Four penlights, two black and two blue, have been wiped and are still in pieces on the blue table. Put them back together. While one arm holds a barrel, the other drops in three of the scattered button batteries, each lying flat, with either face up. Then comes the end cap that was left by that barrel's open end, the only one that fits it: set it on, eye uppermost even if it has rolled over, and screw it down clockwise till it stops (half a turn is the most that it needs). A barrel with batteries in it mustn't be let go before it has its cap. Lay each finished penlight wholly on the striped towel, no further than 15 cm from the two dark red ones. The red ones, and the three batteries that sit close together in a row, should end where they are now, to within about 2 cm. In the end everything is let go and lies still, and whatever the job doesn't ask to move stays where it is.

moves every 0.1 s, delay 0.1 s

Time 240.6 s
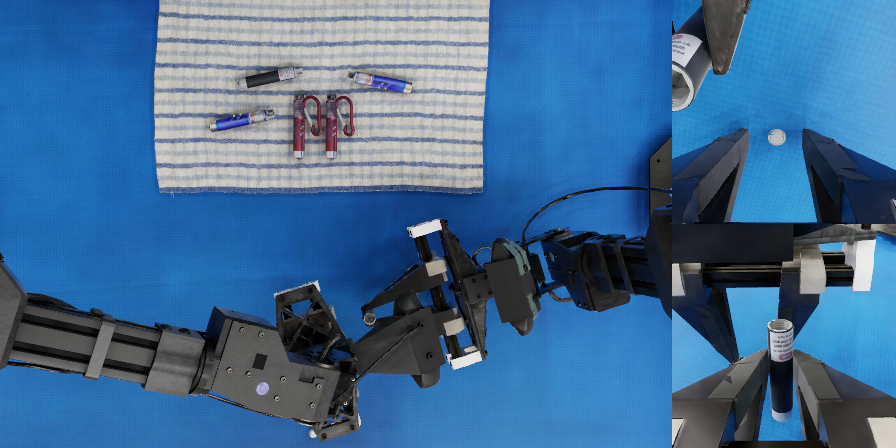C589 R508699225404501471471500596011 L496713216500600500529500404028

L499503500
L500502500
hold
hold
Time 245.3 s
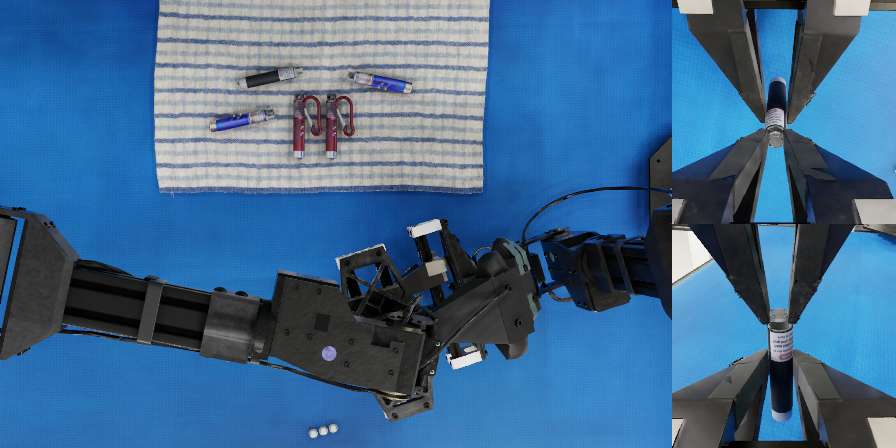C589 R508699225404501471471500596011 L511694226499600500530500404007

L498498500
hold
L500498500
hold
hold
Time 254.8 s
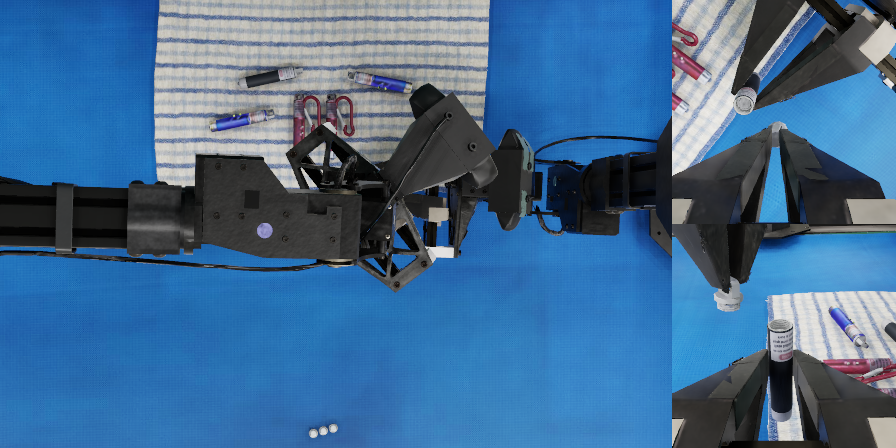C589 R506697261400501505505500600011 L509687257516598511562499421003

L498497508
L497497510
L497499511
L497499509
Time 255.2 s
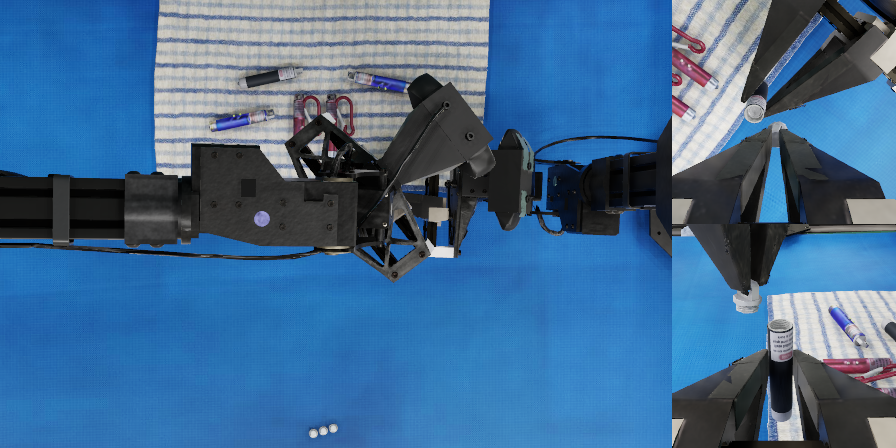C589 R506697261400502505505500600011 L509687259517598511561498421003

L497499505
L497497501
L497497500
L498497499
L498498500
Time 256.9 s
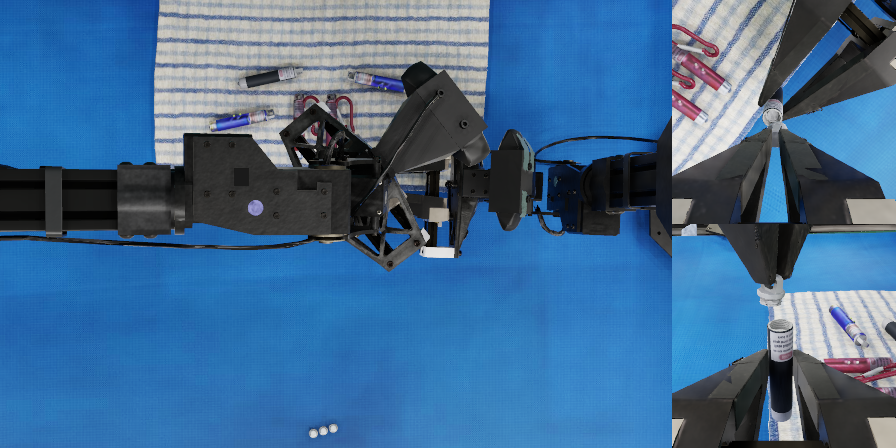C589 R506697261400501505505500600011 L508686261516598512562499421003

L502500501507498506499
L501506498504499504499
L502507499
L503507500
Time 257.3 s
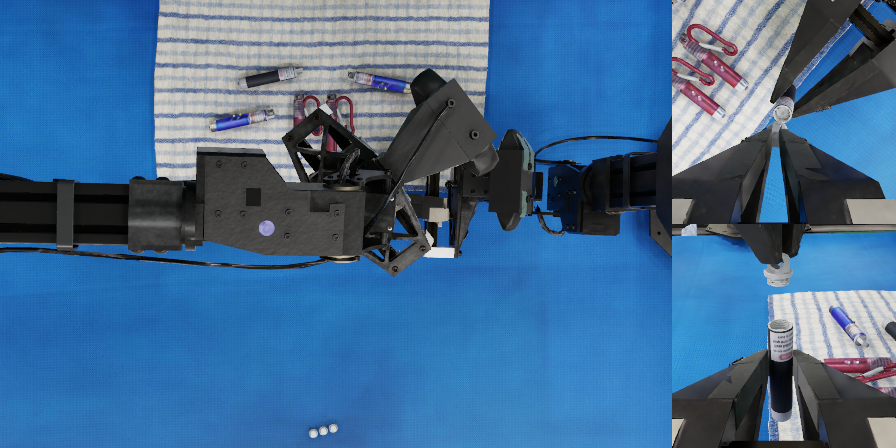C589 R506697261400501505505500600011 L507685262512597519562508422003

L502507499
L502508500
L502504499
L501503499
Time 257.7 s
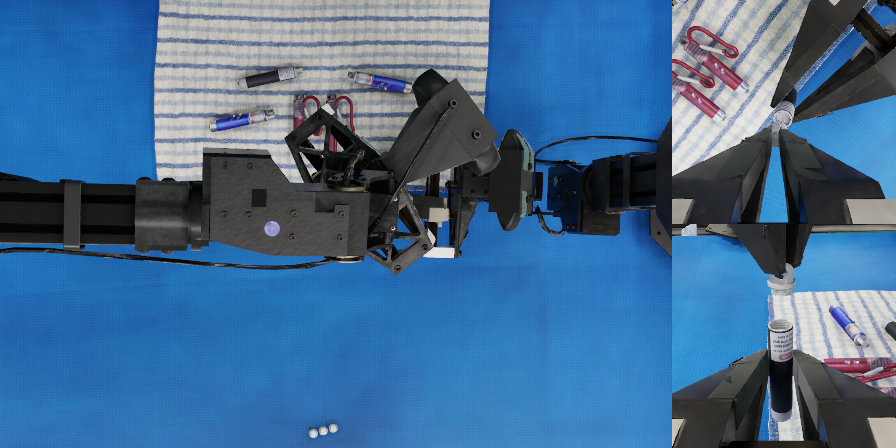C589 R506697261400501505505500600011 L508686262511597519563508423003

hold
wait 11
L499502500
L500503500
L499505500500500501499
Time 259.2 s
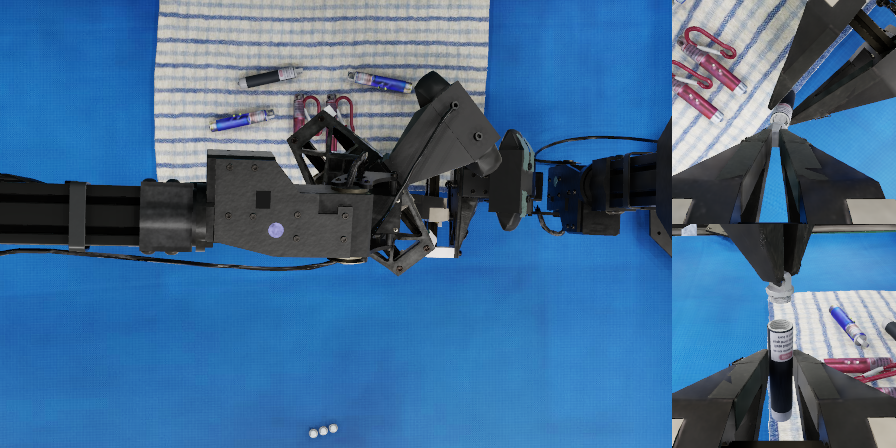C589 R506697261400501505505500600011 L508686262511597520563509423003

L498508500500500502499
L498509499
L498509500500500503499
L498508500
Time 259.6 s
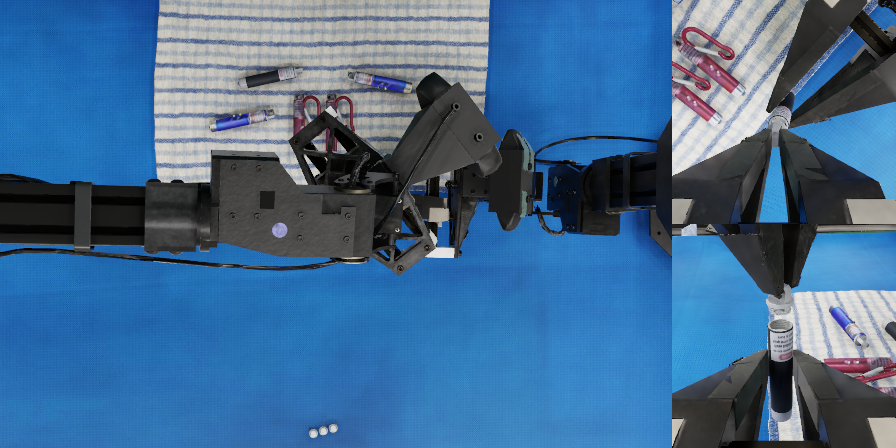C589 R506697261400502505505500600011 L508688262510598520563509423003

L498509499
L499508500499500502498
L498509500
L499509499
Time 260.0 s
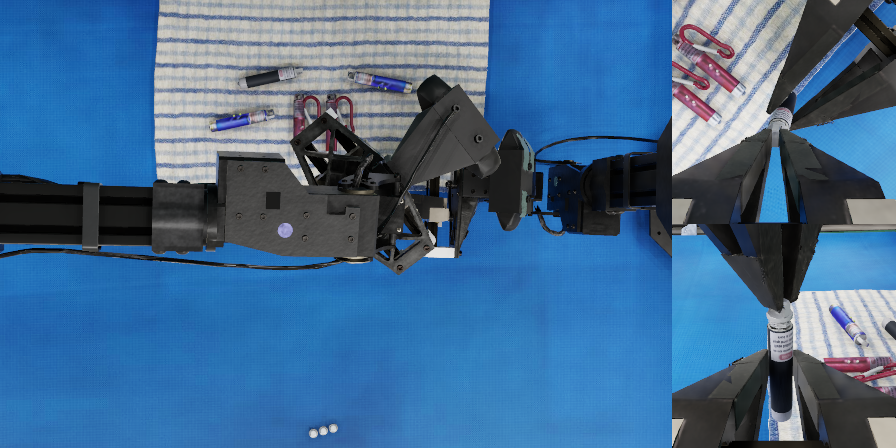C589 R506698261400502505505500600011 L508690262508598520563510423003

L498510500499500503499
L498511501
L500500500500500500499
L500500500
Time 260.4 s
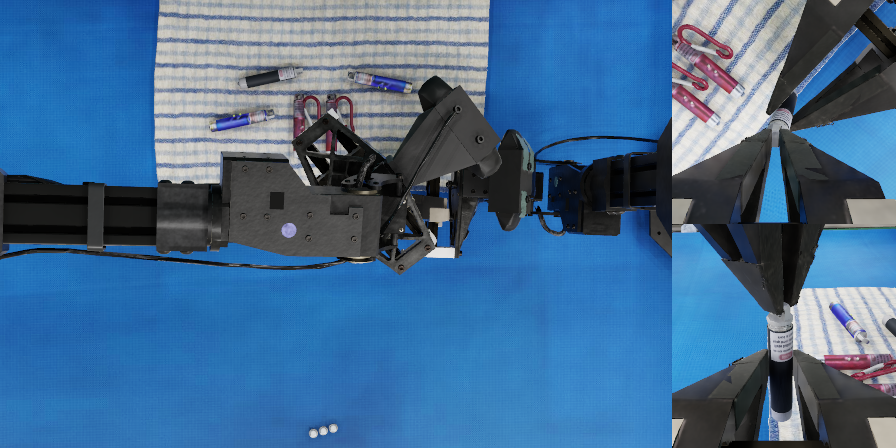C589 R506698261400502505505500600011 L508691262507598520563511423003

R499498500
R499499499
L500503500499504499498
L500506500499508498499
L499508500499515498499
L500508499499521498499
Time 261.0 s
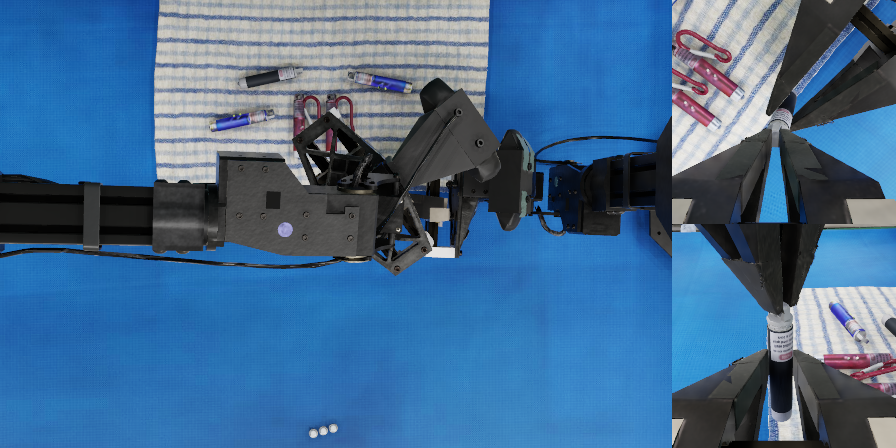C589 R506698261400502505505500600011 L508691262510598519558510419003

R499498499 L500500500500500500499
R499497499 L500500500500500500499
R499498500
L500501501500503500499
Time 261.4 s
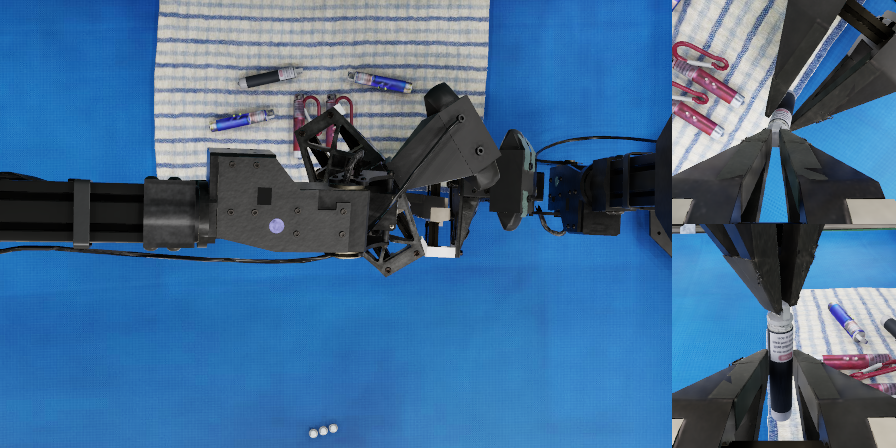C589 R506698261400502505505500600011 L508690262512598518552509415003

L500502500
R498499499 L500501499500507500499
R498499500 L500501500500513500499
L500502500500516499499
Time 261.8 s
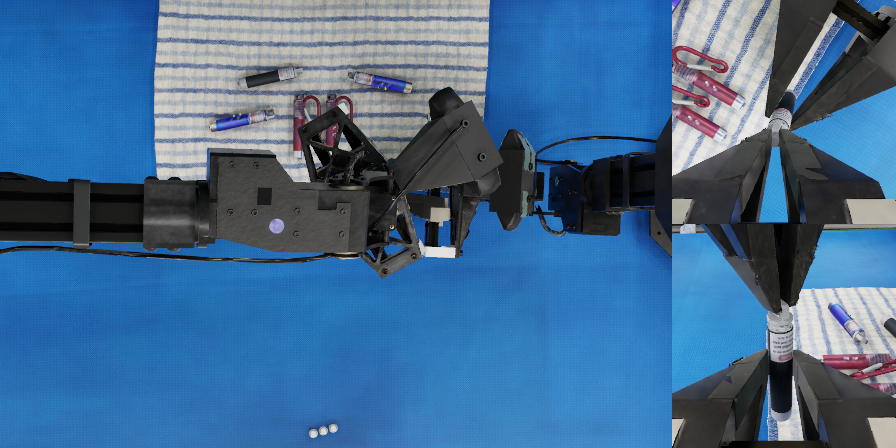C589 R506698261400502505505500600011 L508691262512598518547510412003

L500501499499517499499
R499498500 L500501500499511499499
R499498500 L500500501499504499499
hold
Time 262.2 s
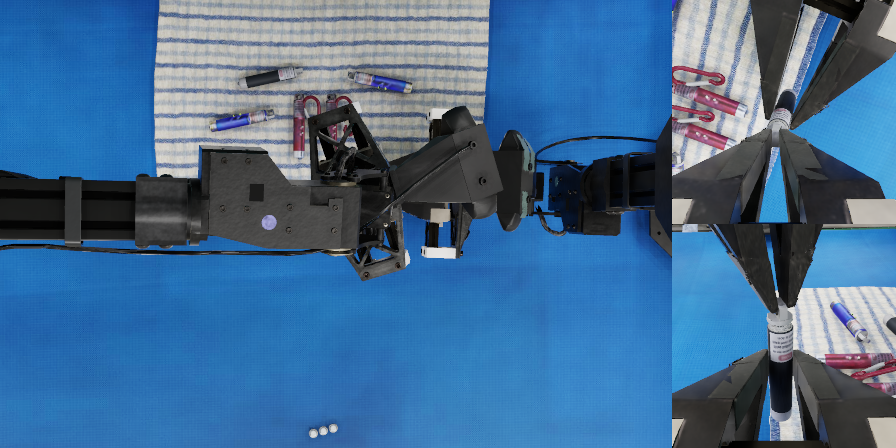C589 R506698260400502504504500600011 L508691261515598516531511406003

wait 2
R499498500
hold
L499502501
L500505500499505499499
L500507501498508499499
L500509500498515500499
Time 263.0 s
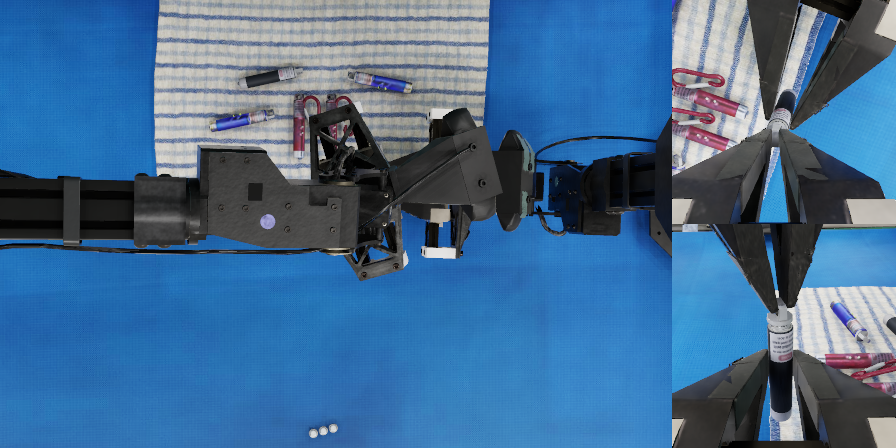C589 R506698260400502504504500600011 L508691261515598515528510404003

R499498500 L500510501499520500499
R499498501 L500509500499522500499
R499498501 L500507500499522499499
R499497501 L500507500499523500499
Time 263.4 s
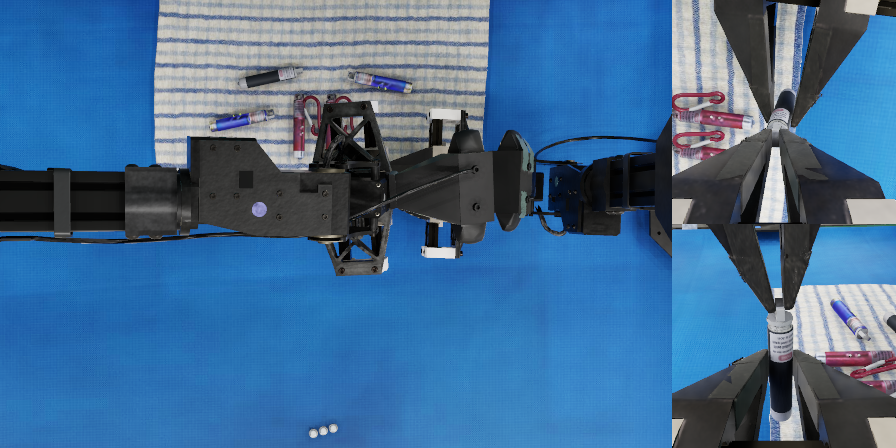C589 R506698260400503504504500600011 L508691261518598510503510401003

R499497501 L499505500499523500499
R499497500 L499504500499522500499
R499497501 L499506500499522500499
R499497500 L499504500499522500499
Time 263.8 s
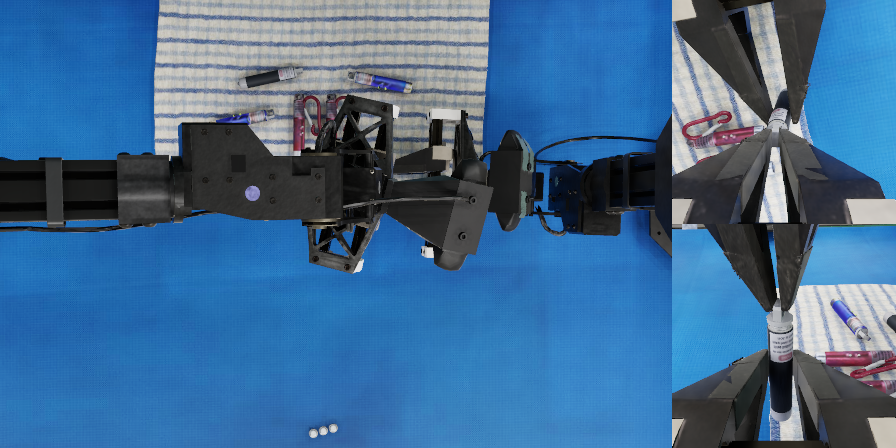C589 R506698260400503504504500600011 L508691260520598505473510404003

R499497500 L499504500498522499499
R499497500 L498504500498522500499
R499497501 L498505500499523500499
R499497501 L498505500499523500499
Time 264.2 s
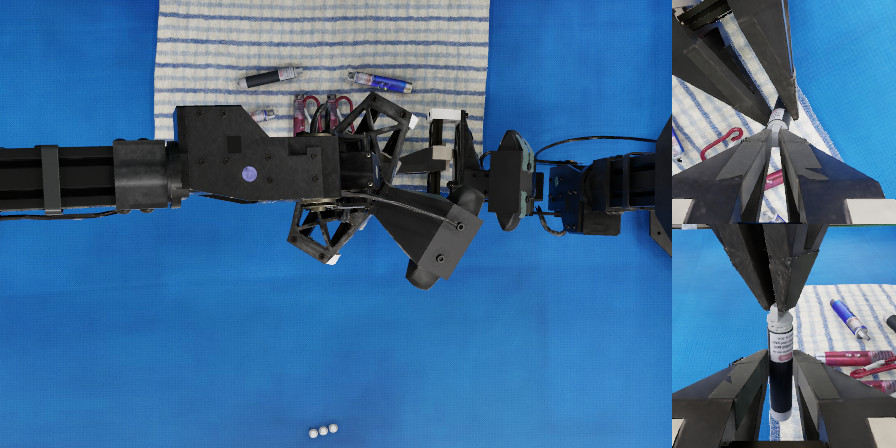C589 R506698260400503504504500600011 L508691260520598498447510416003

R499497501 L499504500499522500499
R499497500 L499504501498522500499
R499498500 L499504500498522501499
R499498501 L499506500498522501499
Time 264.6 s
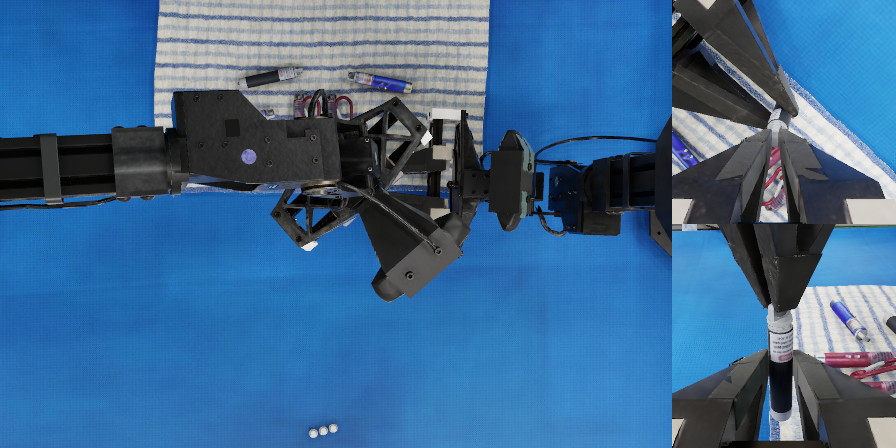C589 R506698260400503504504500600011 L508691260519598493424510436003

R499498501 L499507500499522501499
L499507500499522501499
L499507500498522501499
L499508500498522501499
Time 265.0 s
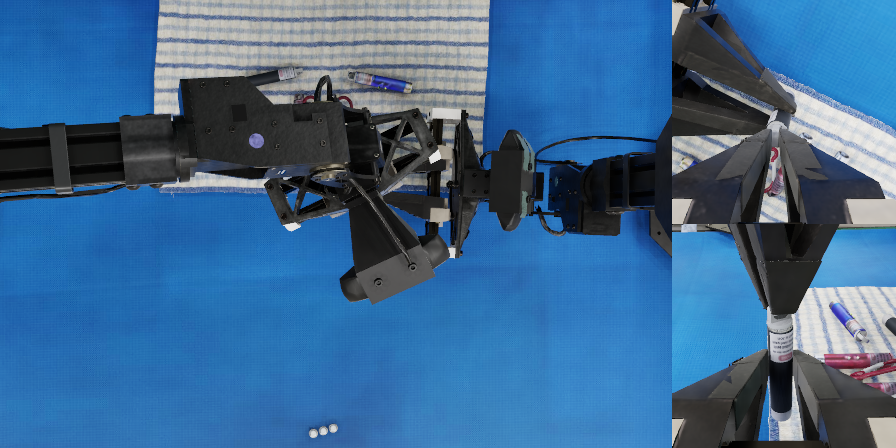C589 R506698261400502505505500600011 L508691260516598488409510461003

L499507499498522501499
L499508499499522501499
L499507499499522501499
L499508499498523501499
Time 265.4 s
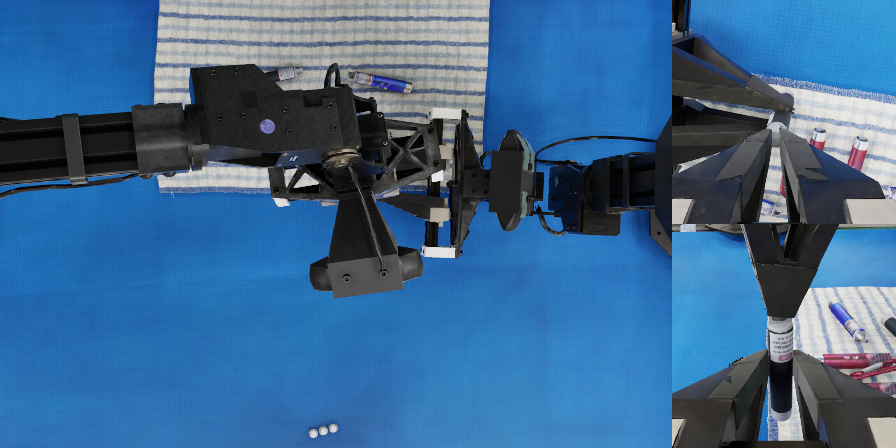C589 R506698261400502505505500600011 L507692260511598484401509488003

L499508499498523502499
L499508499498523501499
L499508499499523501499
L500508499499522501499
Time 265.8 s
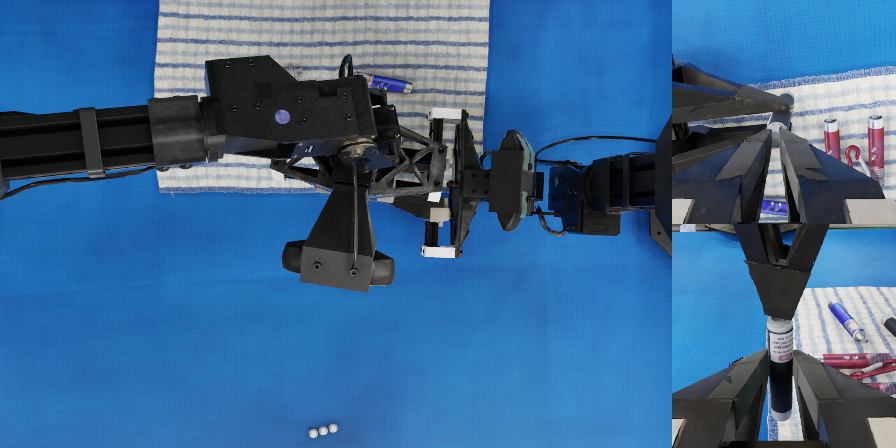C589 R506698261400502505505500600011 L507692260506598481402509518003

L499508499499522501499
L499508499499523501499
L500508500499523501499
L499508499499523502499
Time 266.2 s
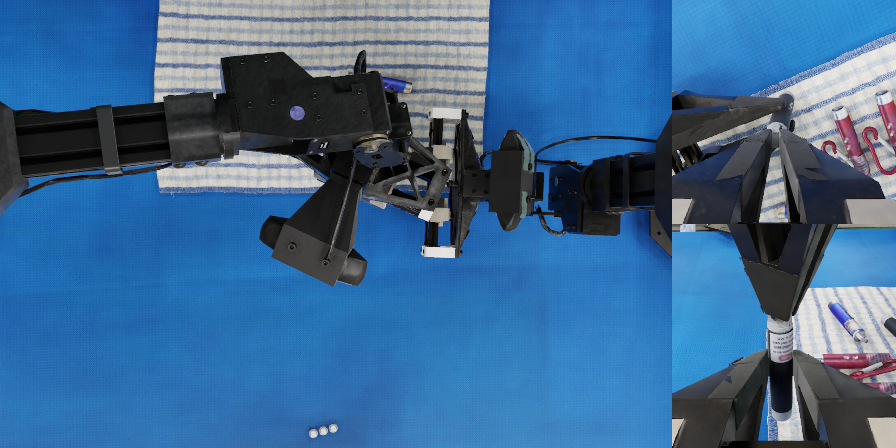C589 R506698261400502505505500600011 L507692260500598481411509545003

L500508500499523501499
L500508500499524501499
L499508499499524501499
L500509499500523501499
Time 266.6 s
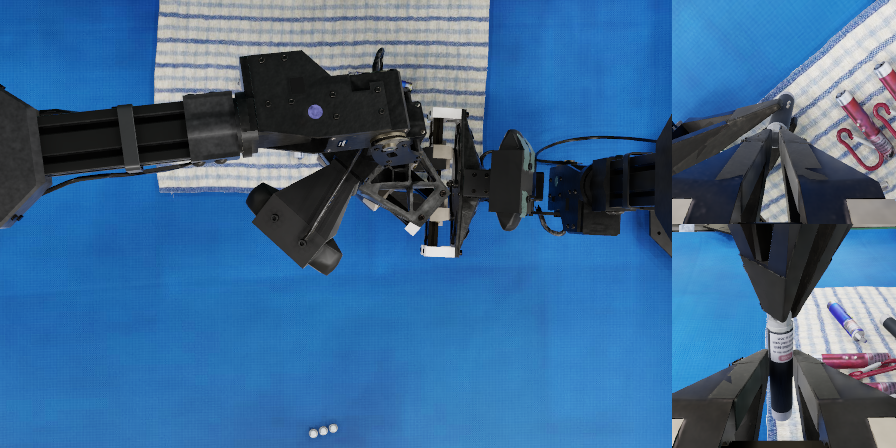C589 R506698261400502505505500600011 L506692260493598481428509569003

L500508499500523501499
L500508499499524501499
R499499498 L500509499499524501499
L500500500500500500499
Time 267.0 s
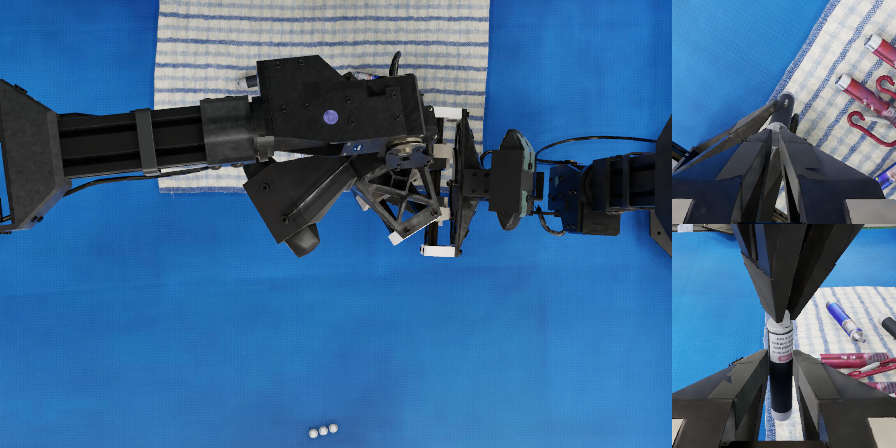C589 R506698261400502506506500600011 L506692261488598484451508587003

L500500500500500500499
L499500500
L498499500499503500499
hold
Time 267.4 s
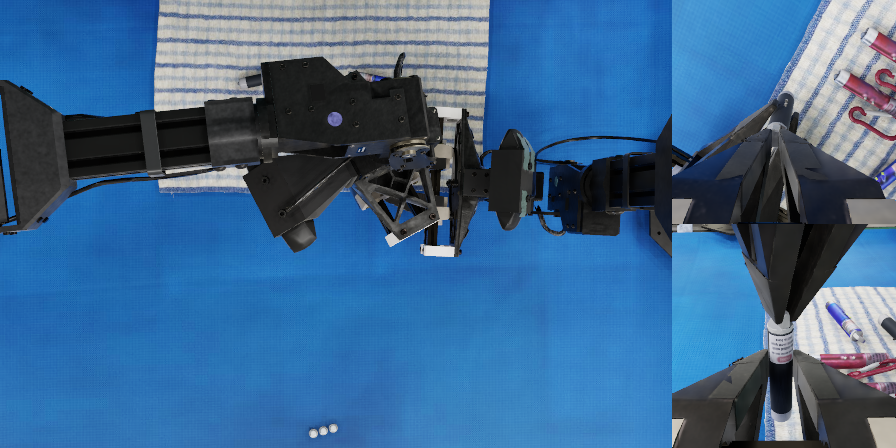C589 R506698261400502506506500600011 L506692261487598484453508588003

hold
hold
hold
hold
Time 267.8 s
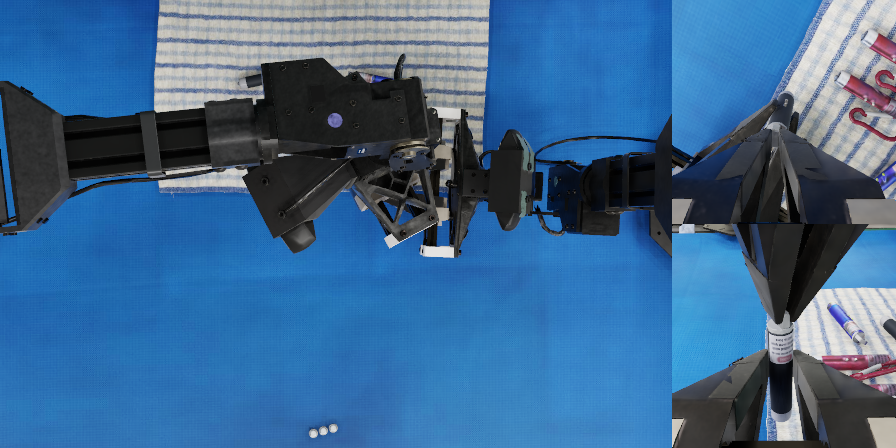C589 R506698261400502505505500600011 L506691260487598484453508588003

L500499500499501499528
L500498500499501499528
R501502500 L499496500499501500519
R503506501 L498495500
R503506501 L496485499
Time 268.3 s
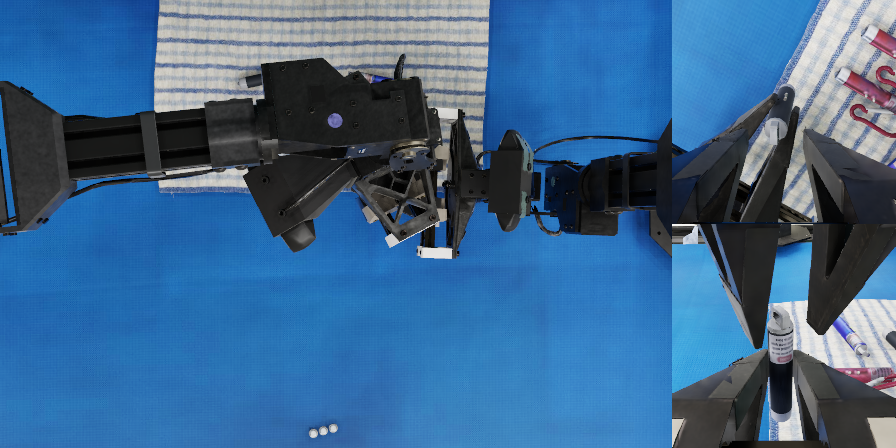C589 R505696260400499505505500600011 L506691261488598485454508588029

R503506501 L493476496
R503505502 L482478487
R503505501 L472482479
R502504501 L466487473
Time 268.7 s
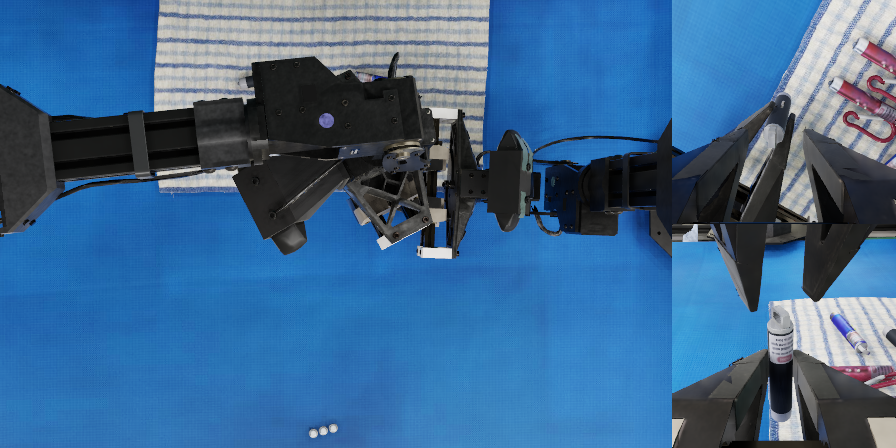C589 R505696260400500504504500600011 L503688259487598485454507588029

R502503501 L473492477
R503502502500500495490 L472494478
R504502503499501490490 L468496477
R504498502498501487490 L463496475
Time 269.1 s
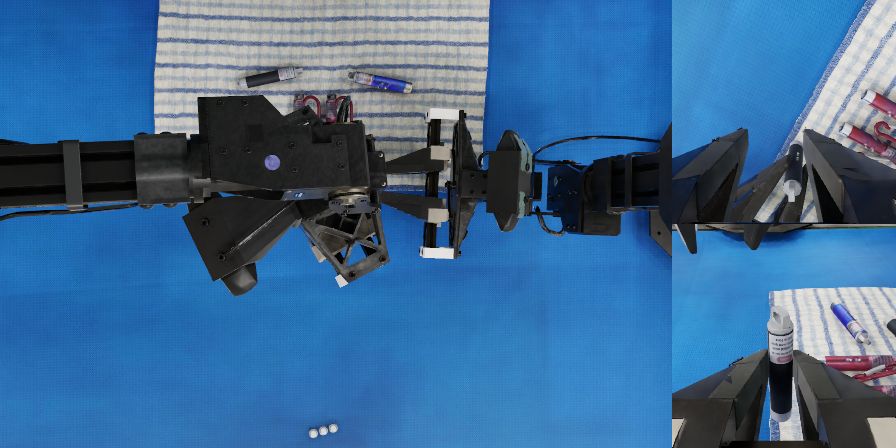C589 R506698260400505504504500600011 L494686252487598485454508589029

R503497503498501490490 L472495479
R503496504498501491490 L471498478
R503496505498501490490 L468498477
R503495505498501488490 L463498475
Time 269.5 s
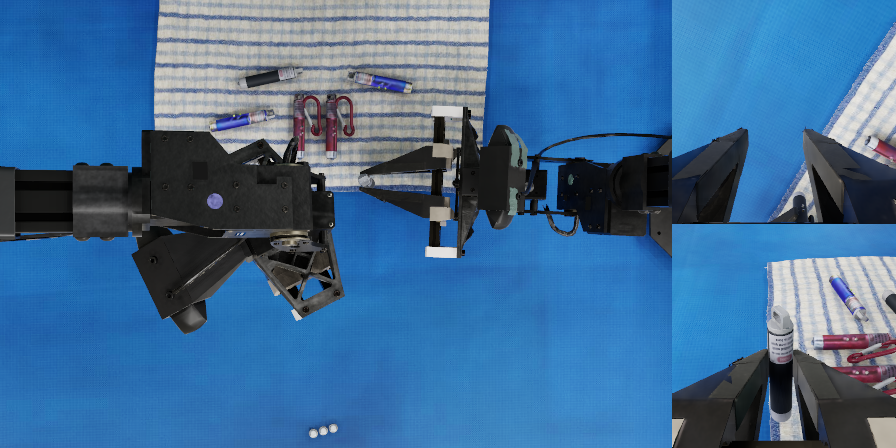C589 R507698261402519505505501600011 L485686244488598485454508589029

R503496504499501491490 L471498479
R504498505498502488490 L483499488
R505497506497502484490 L492501496
R505498507497502481490 L495501499
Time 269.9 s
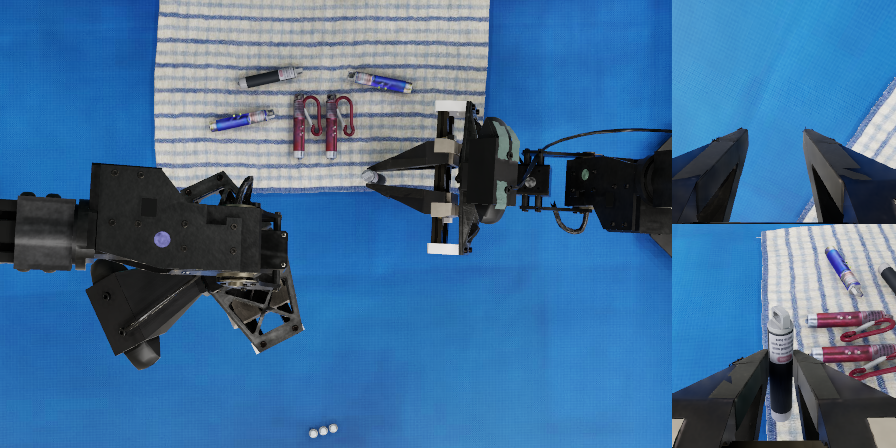C589 R510698262406534505506502600011 L477685238488598485455508589029

R503496508497502480490 L495500499
R501496507497502481490 L495500499
R500496507497503481490 L495500499
R499496506497502481490 L497500499
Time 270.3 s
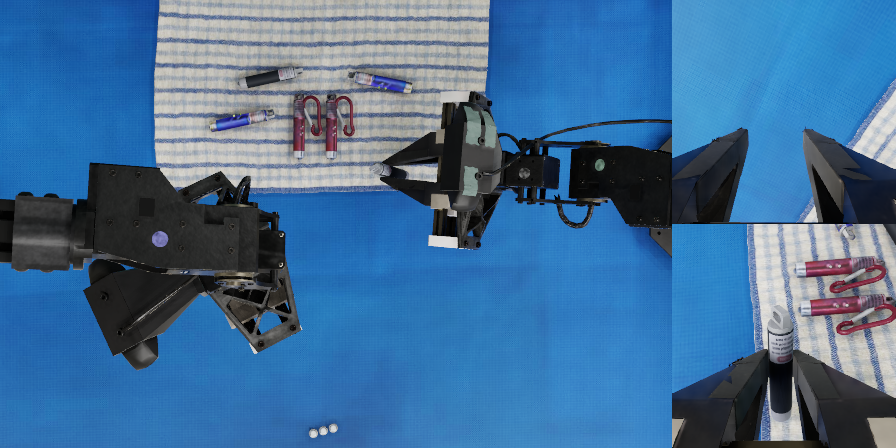C589 R513700264419558506509503600011 L477685238488598485455508589029

R499496505497502480490
R498496507498502481490
R498496506498501481490
R497496506498501481490
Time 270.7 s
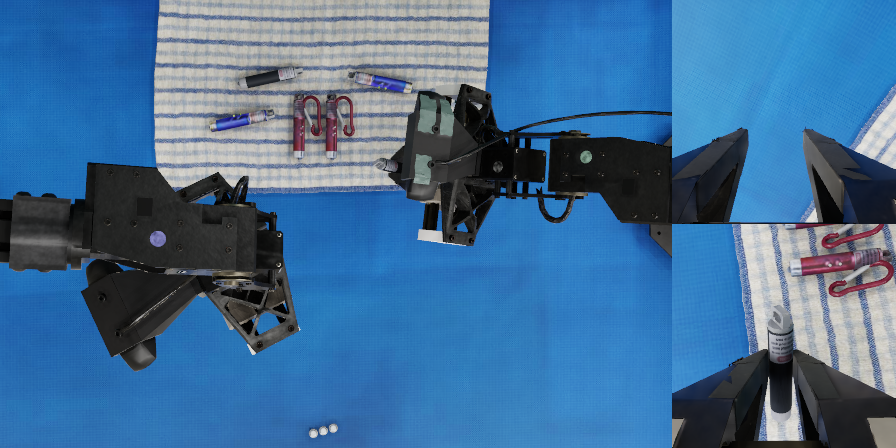C589 R516701265438578506513503599011 L476685238488598484455509589029

R497497506497502481490
R497500505498502480490
R497501506498502479490
R498501505498501479490
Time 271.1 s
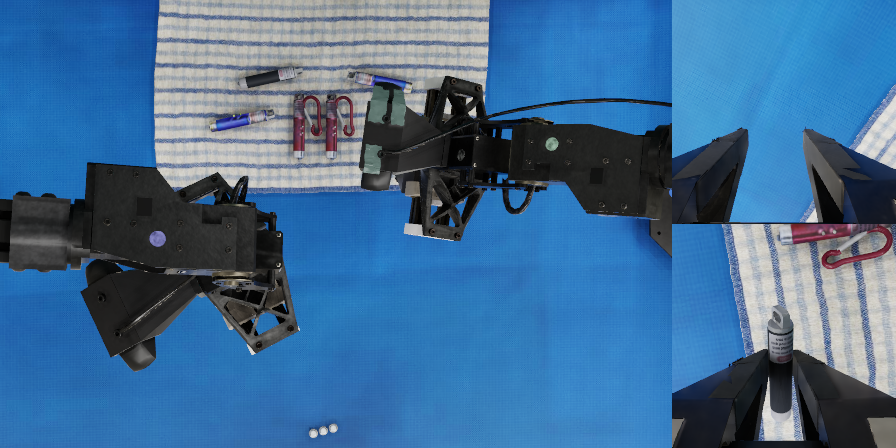C589 R517702266460591505515501599011 L476685238488598484455509589029

R497501505497501480490
R497500505497502480490
R496500505498502480490
R496502505498501483490
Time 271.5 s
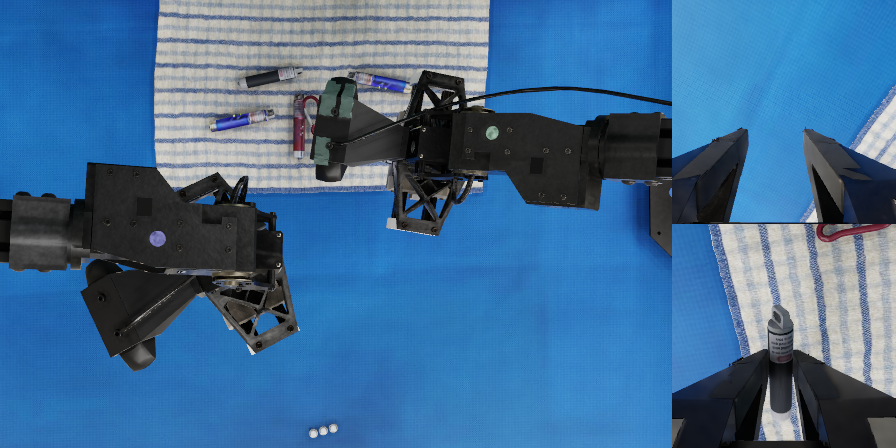C589 R519704267486599503517500599011 L476685238488598484455509589029

R496504504499501486490
R496507505499501492490
R495508505
R494507504
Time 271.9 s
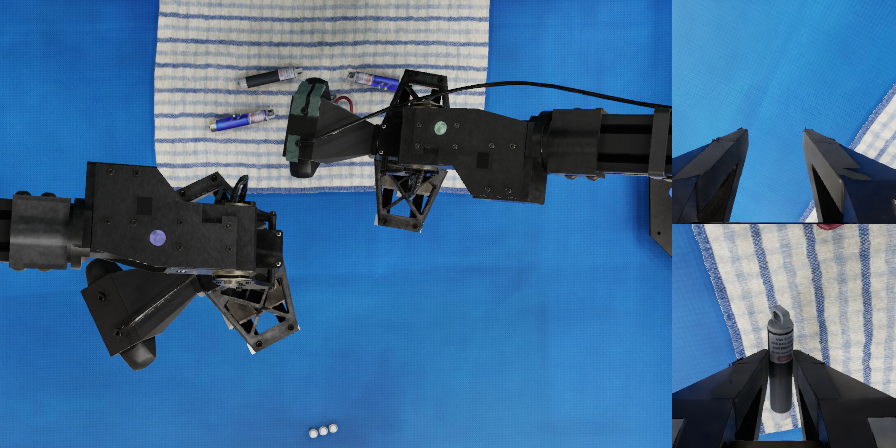C589 R520707267503600501517498598011 L476685238488598484454509589029

R492503504
R493502503
R493504503
R494505503
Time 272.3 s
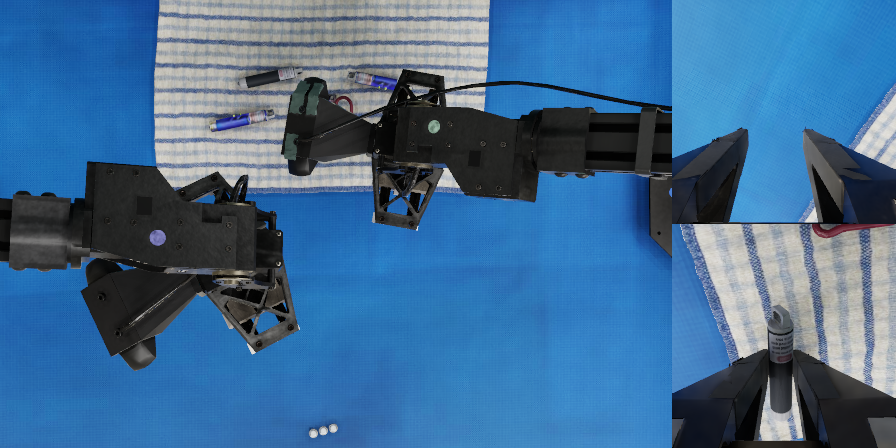C589 R520709267503600501518498598011 L476685238488598484454509589029

R495507503
R496505503
R497503502
R497499502
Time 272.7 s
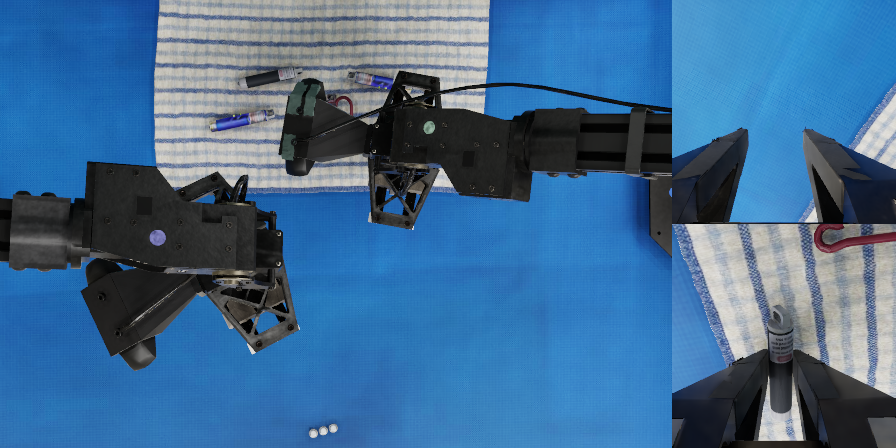C589 R519711267502600501518498598011 L476685238488598484454509589029

R498499502
R498499503
R498499502
R498500502
R498499501
R498499501
hold
R498499501
R498498500
R498498500
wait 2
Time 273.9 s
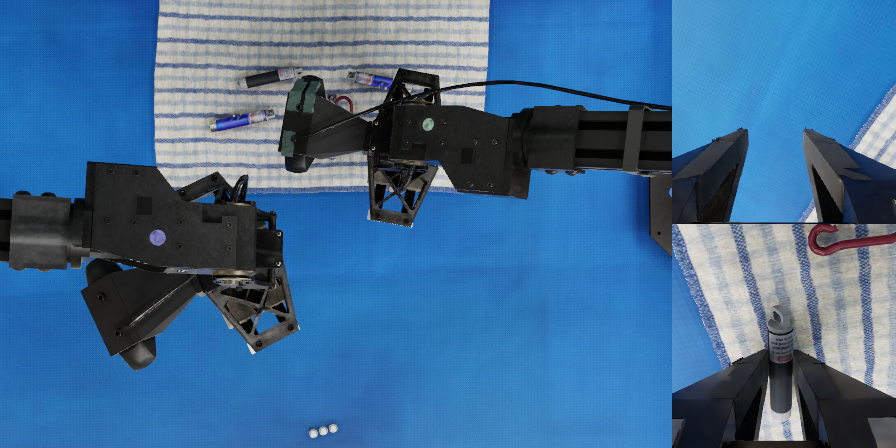C589 R518711268502600501518498598011 L476685238488598484454509589029

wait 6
R500500500500500501514
R500500499500499501513
R500500500500500500511
hold
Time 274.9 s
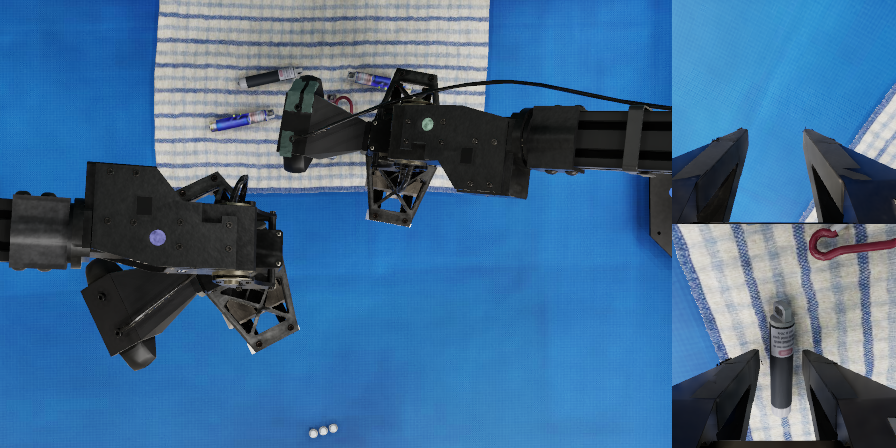C589 R518711268501600501518498598022 L476685238488598484454509589029

R502489500
R502478500
R507467499
R512463498
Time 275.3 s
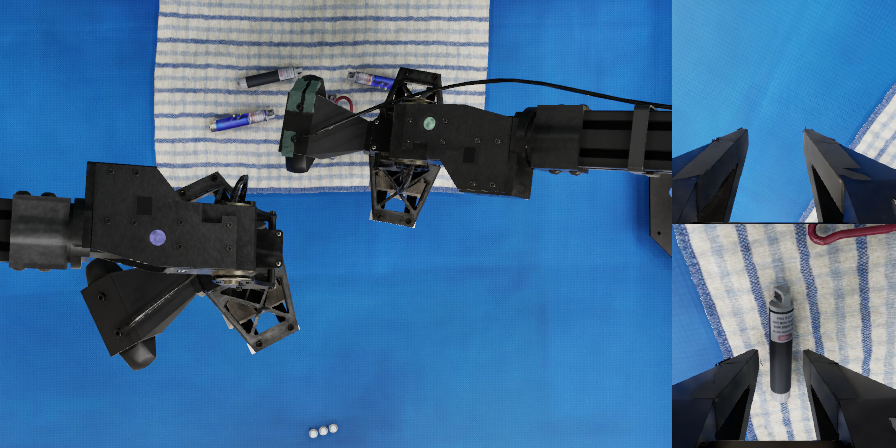C589 R519708268503600501518498598023 L476685238488598484454509589029

R523467497
R535476495
R538483494
R539485494
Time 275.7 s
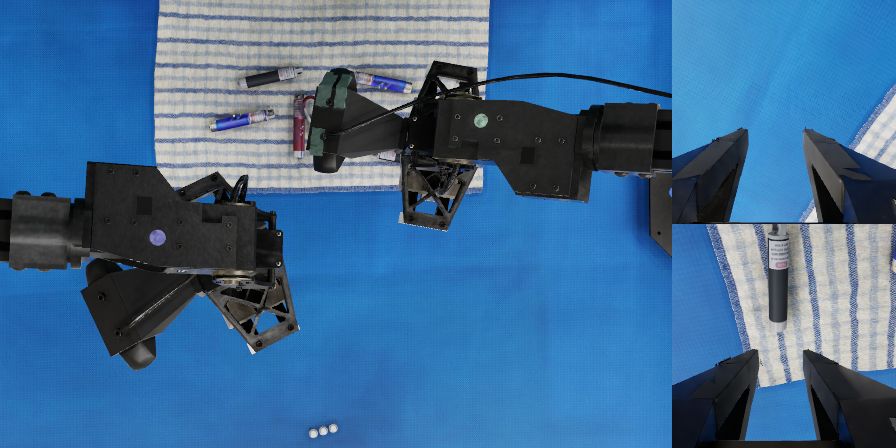C589 R527698267501600501518499598023 L476685238488598484454509589029

R539486494
R537488495
R526493496
R522495497
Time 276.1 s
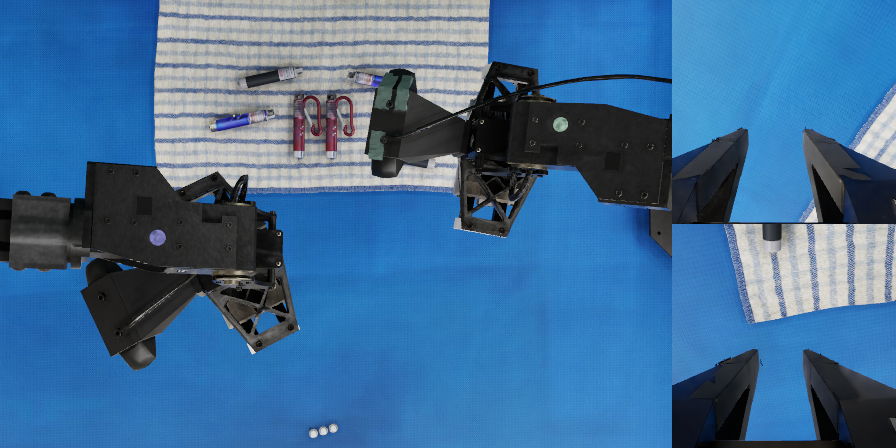C589 R538693266500600501518499598023 L476685238488598484454509589029

R521496497
R521496497
R518497497
R515499497
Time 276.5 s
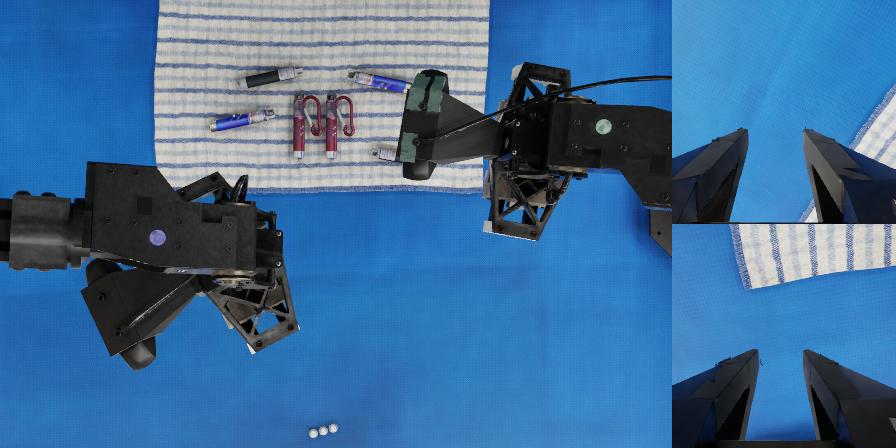C589 R544690265500600501518499598023 L476685238488598484454509589029

R514500498
R513501498
R512500498
R511500498
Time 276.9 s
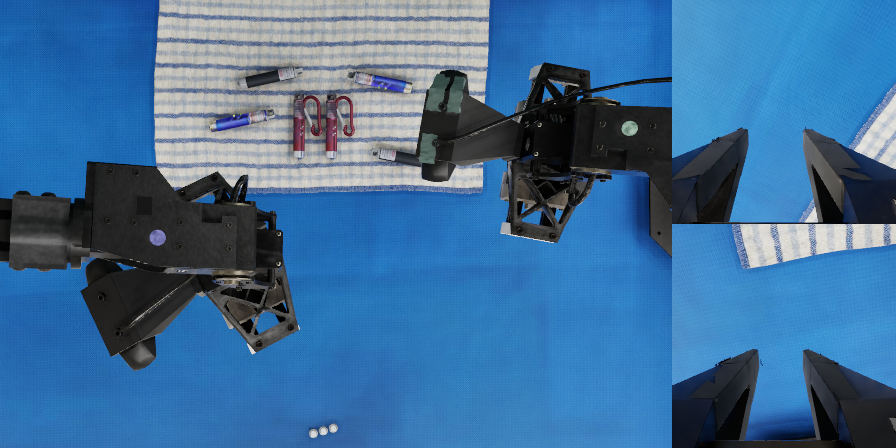C589 R547689265500600501518499598023 L476685238488598484454509589029

R510501498
R507502499
R505503499
R504504499
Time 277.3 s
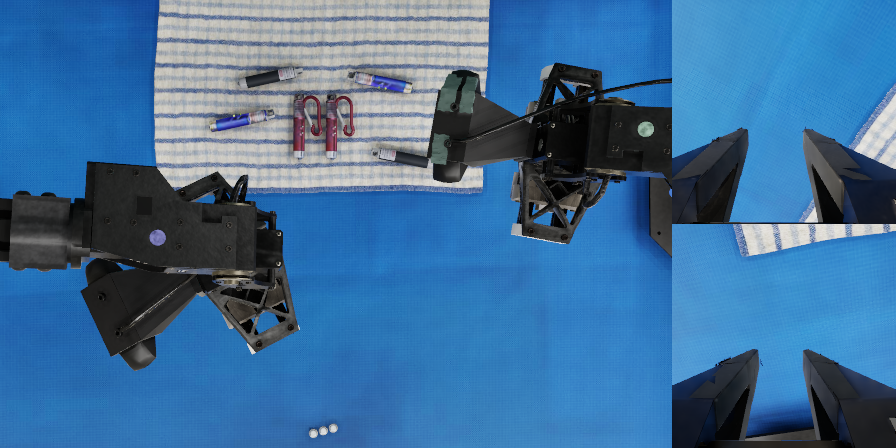C589 R549688265500600501518499598023 L476685238488598484454509589029

R504504499
R504503499
R503502499
R502502499
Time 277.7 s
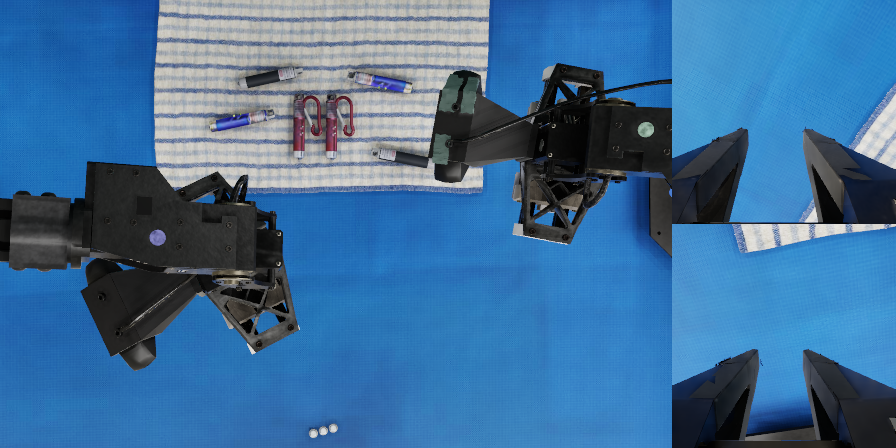C589 R550688265501600501518499598023 L476685238488598484454509589029

hold
hold
hold
hold
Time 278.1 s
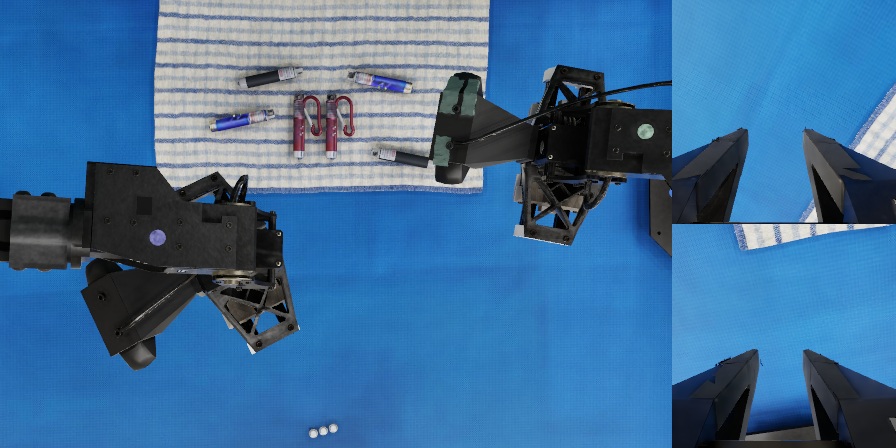C589 R550689264501600501518498598023 L476685238488598484454509589029

hold
hold
hold
hold
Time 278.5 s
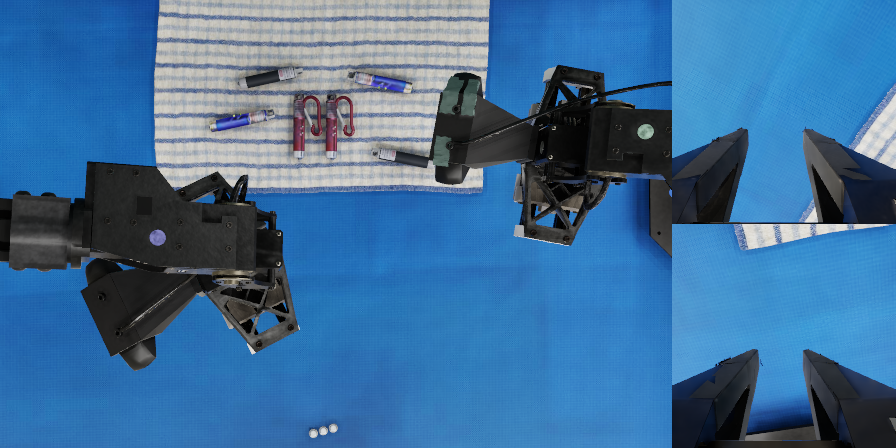C589 R550689264501600501518498598023 L476685238488598484454509589029

hold
hold
hold
hold
